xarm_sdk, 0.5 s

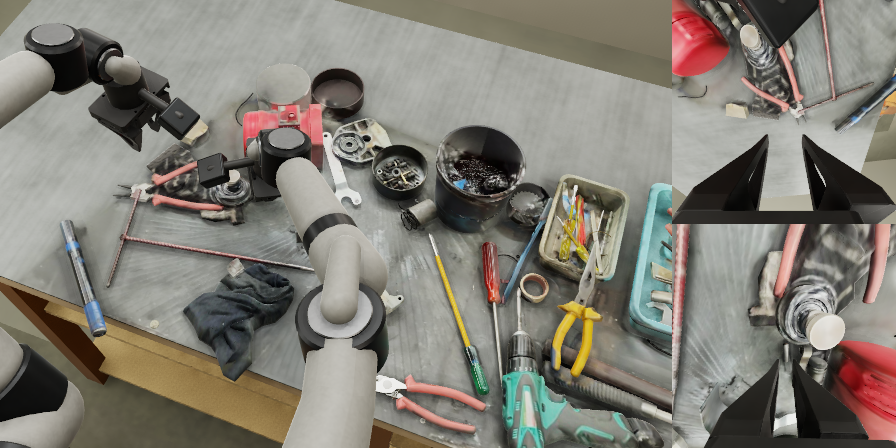R 541 126 24, 6 18 -98, 85 51 14, 16. L 505 304 137, -1 0 -100, -98 18 1, 41. Camera 4 -191 947, 48 18 -86, 35 -94 0
right.set_servo_cartesian([540.6, 126.1, 23.9, 171.8, -6.9, 122.0])
right.set_gripper_position(148)
left.set_servo_cartesian([505.2, 303.8, 136.6, 179.7, -0.1, -100.3])
left.set_gripper_position(387)

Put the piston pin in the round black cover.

right.set_servo_cartesian([535.8, 133.7, 11.9, 173.9, -5.5, 122.8])
right.set_gripper_position(137)
left.set_servo_cartesian([505.2, 303.9, 136.5, 179.7, -0.1, -100.3])
left.set_gripper_position(399)
